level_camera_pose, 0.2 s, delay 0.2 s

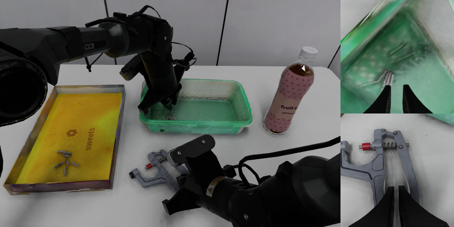R 32 423 251, -37 71 60, 85 1 52, 4. L 2 385 450, 17 95 26, 63 -31 72, 12. Camera 445, 1 68 73, 100 -1 0
R508606313463571560585501552004 L500596363517595526563469572012

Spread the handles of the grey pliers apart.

R510607312461572558583500556003 L489588358512597523553474581011
